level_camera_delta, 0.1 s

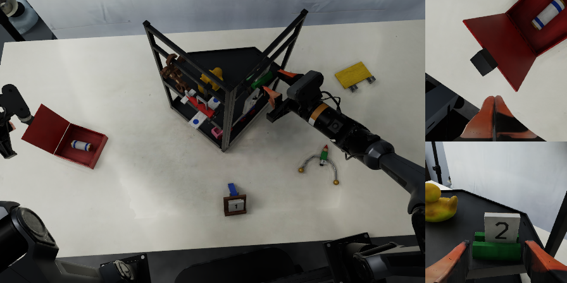R 144 661 373, -63 27 73, 76 0 65, 56. L -499 681 261, -16 95 25, 50 30 -81, 0. Camera 874, -1 95 31, 100 1 0

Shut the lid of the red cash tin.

R510494492501501501501 L500500500500500500500
